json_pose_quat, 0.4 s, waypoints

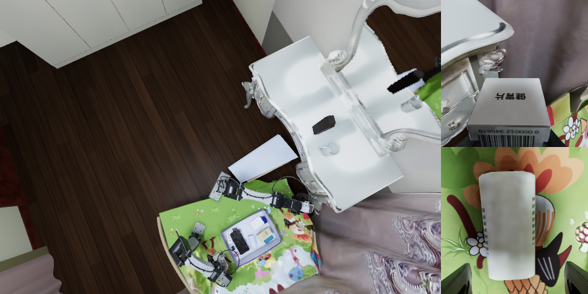R 221 -260 79, 14 -13 -98, -55 -83 4, 71. L 518 323 264, 86 25 -44, 29 -96 3, 33. Camera 1 203 1585, -8 16 -98, 89 45 0
{"right": {"position": [0.221, -0.260, 0.079], "rotation": [0.045, 0.953, -0.286, 0.086], "gripper": 0.071}, "left": {"position": [0.518, 0.323, 0.264], "rotation": [0.064, -0.840, -0.133, -0.523], "gripper": 0.033}}

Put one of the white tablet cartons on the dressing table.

{"right": {"position": [0.251, -0.198, 0.163], "rotation": [0.026, 0.955, -0.288, 0.072], "gripper": 0.097}, "left": {"position": [0.558, 0.447, 0.284], "rotation": [0.135, -0.758, -0.168, -0.616], "gripper": 0.031}}
